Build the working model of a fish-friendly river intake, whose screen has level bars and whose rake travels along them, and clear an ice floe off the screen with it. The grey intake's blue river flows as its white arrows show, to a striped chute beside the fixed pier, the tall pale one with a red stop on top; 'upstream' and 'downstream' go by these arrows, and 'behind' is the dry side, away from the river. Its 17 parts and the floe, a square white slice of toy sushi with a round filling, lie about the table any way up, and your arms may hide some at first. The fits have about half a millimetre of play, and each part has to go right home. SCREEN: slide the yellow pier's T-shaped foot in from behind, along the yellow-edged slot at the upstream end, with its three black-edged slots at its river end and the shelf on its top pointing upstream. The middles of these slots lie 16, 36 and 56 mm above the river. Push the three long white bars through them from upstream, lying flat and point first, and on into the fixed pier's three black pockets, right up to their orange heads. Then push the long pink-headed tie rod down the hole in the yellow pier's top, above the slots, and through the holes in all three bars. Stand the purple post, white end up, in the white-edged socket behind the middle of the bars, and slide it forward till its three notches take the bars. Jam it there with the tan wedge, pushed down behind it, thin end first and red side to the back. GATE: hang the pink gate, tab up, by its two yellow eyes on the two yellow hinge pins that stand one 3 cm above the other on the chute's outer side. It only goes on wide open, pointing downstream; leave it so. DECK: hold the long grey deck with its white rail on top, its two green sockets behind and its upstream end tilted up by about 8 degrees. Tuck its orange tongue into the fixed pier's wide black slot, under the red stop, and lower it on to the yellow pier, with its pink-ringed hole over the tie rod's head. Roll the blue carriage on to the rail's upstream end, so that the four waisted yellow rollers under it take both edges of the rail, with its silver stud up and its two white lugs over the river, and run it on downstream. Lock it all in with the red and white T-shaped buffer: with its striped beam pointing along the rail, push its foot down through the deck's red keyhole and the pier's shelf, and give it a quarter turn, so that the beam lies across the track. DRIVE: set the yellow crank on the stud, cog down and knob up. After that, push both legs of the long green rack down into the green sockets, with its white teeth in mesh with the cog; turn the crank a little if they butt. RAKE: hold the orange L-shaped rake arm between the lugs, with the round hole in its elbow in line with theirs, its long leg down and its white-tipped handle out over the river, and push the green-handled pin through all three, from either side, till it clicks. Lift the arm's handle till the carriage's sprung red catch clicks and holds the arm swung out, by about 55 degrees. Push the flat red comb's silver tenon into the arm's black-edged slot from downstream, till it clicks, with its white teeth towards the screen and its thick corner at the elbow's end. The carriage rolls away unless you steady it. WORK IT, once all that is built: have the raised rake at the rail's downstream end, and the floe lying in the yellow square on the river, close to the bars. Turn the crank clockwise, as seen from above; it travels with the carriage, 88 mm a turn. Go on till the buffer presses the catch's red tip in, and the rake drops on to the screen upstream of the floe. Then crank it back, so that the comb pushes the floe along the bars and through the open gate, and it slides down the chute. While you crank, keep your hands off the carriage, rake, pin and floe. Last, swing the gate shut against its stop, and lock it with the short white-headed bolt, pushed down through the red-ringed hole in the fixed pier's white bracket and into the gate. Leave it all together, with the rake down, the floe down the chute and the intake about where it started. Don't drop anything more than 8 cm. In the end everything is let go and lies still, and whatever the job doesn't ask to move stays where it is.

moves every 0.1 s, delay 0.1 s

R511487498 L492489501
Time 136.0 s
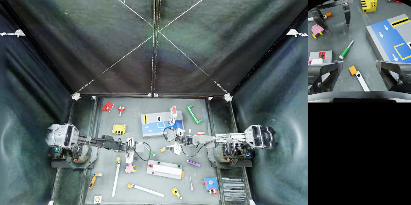C563 R527774320435574514475496403061 L485795308552586498502501600062

R522474496 L484477503
R535463492501498495500 L479476524504501507493
R544461489502496489500 L479481545508501513493
R548461485502493485500 L479489563508501518491
R549461482501491485500 L482490567507501519495
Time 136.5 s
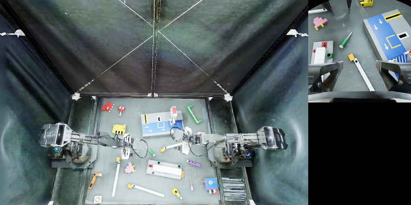C563 R541764319442580514476500403061 L477791316540592502505496600055

R553461480500489484500 L479492564504502519494
R556462480499488483500 L476494560502503519500
R555465480498488485500 L476494551499503517500
R552468482498488487500 L478493544498502514500
R540475486498490490500 L482492534497501511500
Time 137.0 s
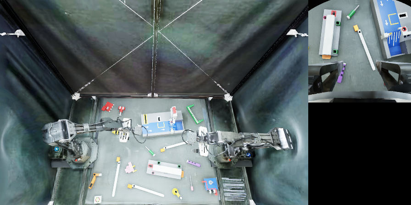C563 R566750312463593507491504400061 L466790340512599504513495599049

R530480489499492493500 L484492528497501508500
R515488493499495496500 L487492524497501507500
R505492496500497499500 L487492522496501506500
R500495498 L493494515498501503500
R498495498 L497496509
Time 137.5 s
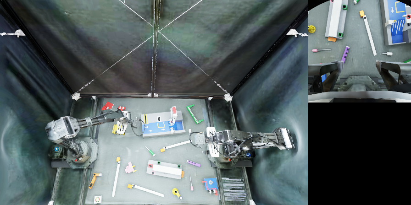C563 R576745309471596503498503400061 L459788349498600498516502599049

R498495498 L502496505
R497495498 L503496504
R498497499 L503496504
L503496504
L502497504
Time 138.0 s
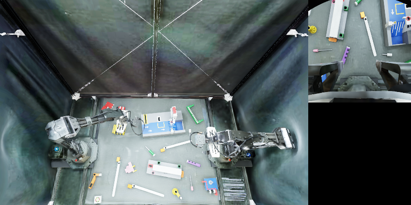C563 R576744309470595503499503400061 L458788350498600498517503599049

L501498503
L501498502
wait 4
L500503500
L500506500
L500509500
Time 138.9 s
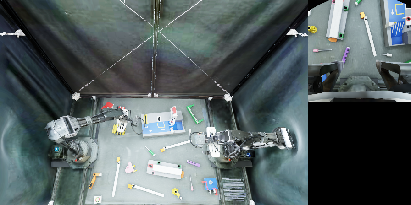C563 R576744309470595503499503400061 L459787351499600498516502599049

L499510500
L497512499
L496513499
L496513499
L496513498
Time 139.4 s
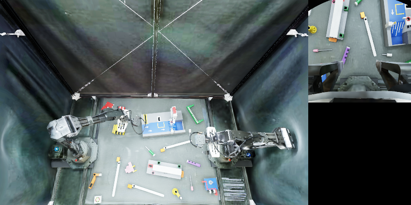C563 R576744309470595503499503400061 L460790352500600499516501599049

L496513497
L496513497
L495514497
L495513497
L495513497
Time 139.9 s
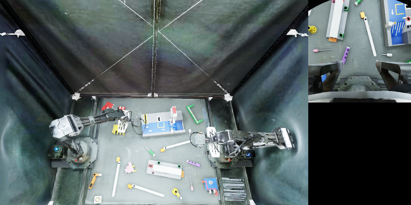C563 R576744309470595503499503400061 L460793352500600499516501599049

L495513497
L495511497
L496511498
L496512498
L495513497
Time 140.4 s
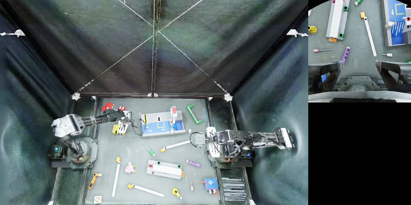C563 R576744309470595503499503400061 L460796352500600499516501599049

L495513497
L495513497
L500500500500500500500
L500500500
hold
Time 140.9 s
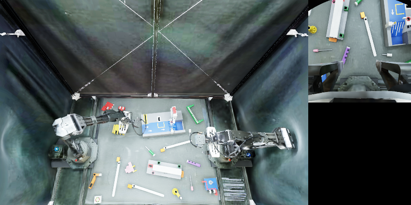C563 R576744309470595503499503400061 L461798353502600499516501599048

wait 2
L496501499
L494501498499500502500
L491501497
L490501496
L492501497
L493501498
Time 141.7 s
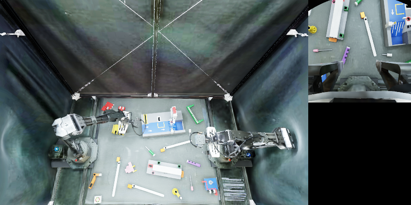C563 R576744309470595503499503400061 L460798352500600498516502599048

L494501498
L495501498
L496501498
L498501499
L498501499
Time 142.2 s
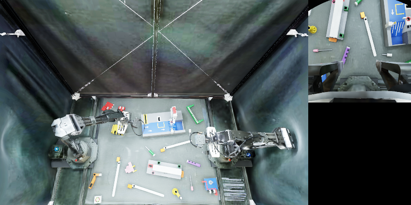C563 R576744309470595503499503400061 L459798352500600498516502599048

hold
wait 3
L500501500500501501460
L500501500500501501460
L501501500500500501465
L501501500500500501474
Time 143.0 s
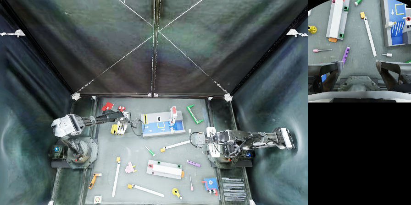C563 R576744309470595503499503400061 L458798352499600498516502599027

L501500500500500500474
L501501500500500500474
L501501500
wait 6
L500490500
L499480499
L502460502
L507444505502500497490
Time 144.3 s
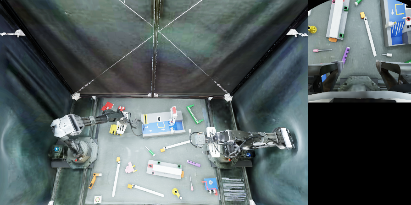C563 R576744309470595503499503400061 L457795351496600497516504599027

L513452530511493491490
L518466554519487485490
L520478570524484481490
L521481575526484479490
L520482569524487479490
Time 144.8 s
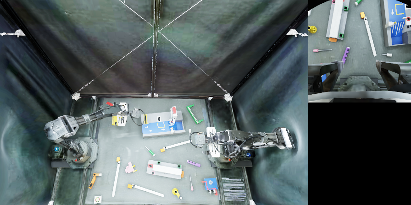C563 R576744309470595503499503400061 L461783368509598517501482598027

L519483562521490480490
L516485553517492482490
L514485547515494483490
L514484541514496483490
L514483538513497483490
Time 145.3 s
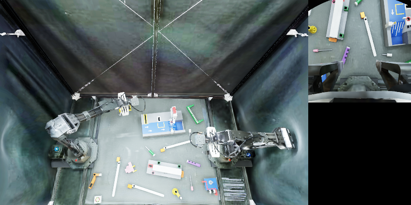C563 R576744309470595503499503400061 L467778392529584546479459589027

L514483536513498481490
L514482536513499479490
L514481530511501479490
L514481526510503480490
L513482519508504481490
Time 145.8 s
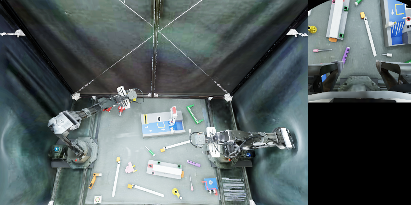C563 R576744309470595503499503400061 L472773406548564560465452580027

L512483514506505481490
L512484509504506482490
L512484506504507482490
L512485501503509482490
L512484498501510481490
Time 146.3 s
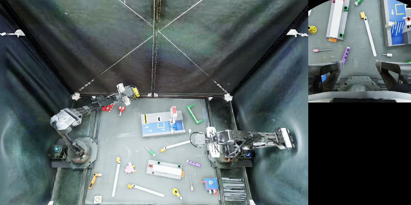C563 R576744309470595503499503400061 L476768411567545559459456580027

L510485492498513479490
L509485487497516477490
L508486478494519476490
L507488471491521475490
L504491464487524476490
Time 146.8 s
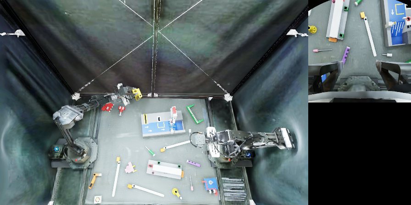C563 R576744309470595503499503400061 L479764406589523540466474590027

L501494460485525476490
L509509469488520482490
L519526479491514487490
L523528486496507493490
L523520487500503496490
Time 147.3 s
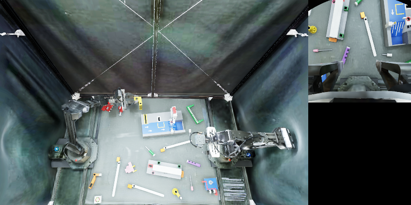C563 R576744309470595503499503400061 L482771395599504512488500599027

L516506485502501497490
L510496482502500497490
L505493487
L503491492
L502488497
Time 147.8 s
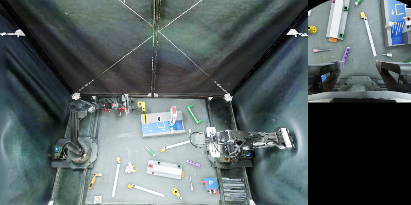C563 R576744309470595503499503400061 L487777389599503510490500599027

L502488498
L502487498
L502488498
L502489499
L502493498
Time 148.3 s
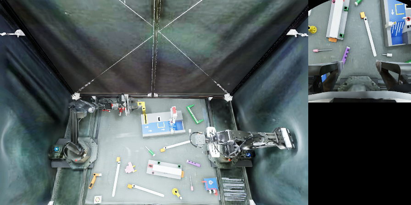C563 R576744309470595503499503400061 L487775389599501510490500599027

L501497499
hold
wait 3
L501499500
L502498501500501501490
L503497501
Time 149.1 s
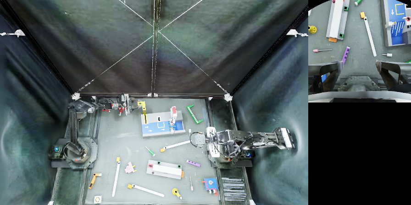C563 R576744309470595503499503400061 L487774388600500510490499599027

L504496502
L504496501
L503497500
L502498501
L501499502
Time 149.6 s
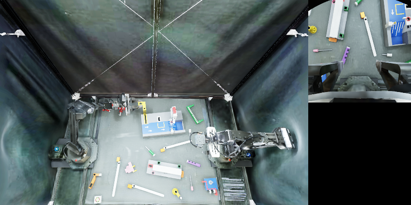C563 R576744309470595503500503400061 L488773388600501509491499600027

L501499502
L501499502
L501499502
L501499502
L501498502
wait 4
L500500497500501499490
L501500494
L501500494
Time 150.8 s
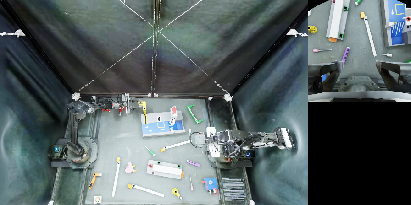C563 R576744309470595503500503400061 L488773388600501509491499600027

L501502492
L499503490
L499503489
L500504486
L502504485
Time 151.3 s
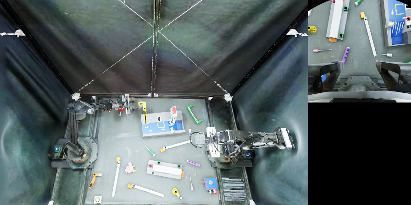C563 R576744309470595503499503400061 L488772387599500510490498599027

L502504483
L503504481499503500490
L504504478499504500490
L505505476499504501490
L500500500500500500490
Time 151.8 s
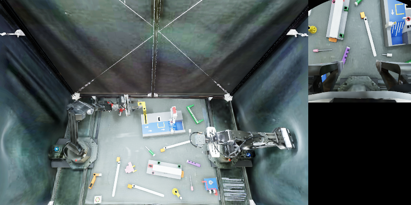C563 R576744309470595503500503400061 L487771387599499513487497599027

L500500500
L500502499
L500502498
L500502498
L501503498
L502503499498503501490
L502504499497504502490
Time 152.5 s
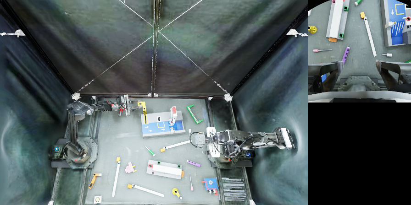C563 R576744309470595503500503400061 L487771387599499513487497599027

L503505500497504502490
L501506501
L500508502
L499510502
L499511501
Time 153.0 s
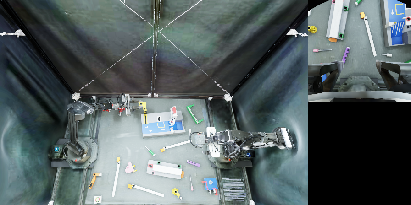C563 R576744309470595503500503400061 L489771386600500508492498600027

L499510501
L500500500500500500490
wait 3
L499501499
L499501497
L499501496
L500501494
L500501493
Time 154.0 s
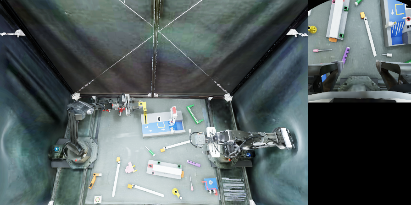C563 R576744309470595503500503400061 L489771386600499508492499600027

L500502491
L501501491
L501501490
L501501489
L501501488
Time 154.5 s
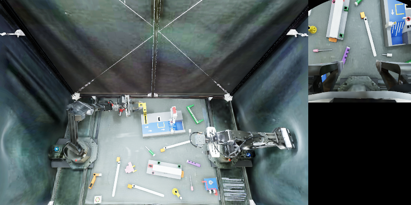C563 R576744309470595503500503400061 L489771384600499508492499600027

L501501489
L500501489
L500501489
L500502488
L500502488
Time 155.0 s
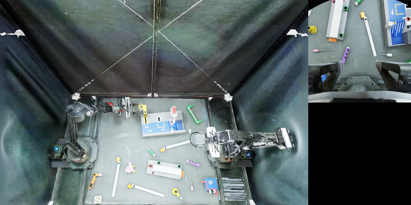C563 R576744309470595503500503400061 L489771380600500508492498600027

L500502488
L500501487
L500501487
L501502485
L501502486
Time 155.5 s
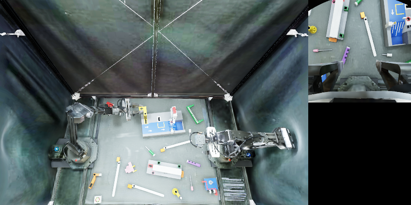C563 R576744309470595503500503400061 L490771377600500509491498600027

L501501486
L501502485
L501501484
L501501485
L501502485
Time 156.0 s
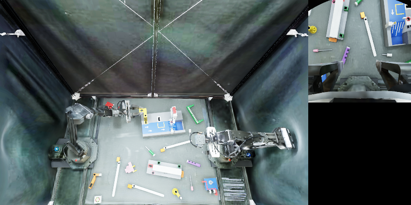C563 R576744309470595503500503400061 L490771374600500509491498600027

L501501485
L501501485
L501501484
L501501485
L501501487
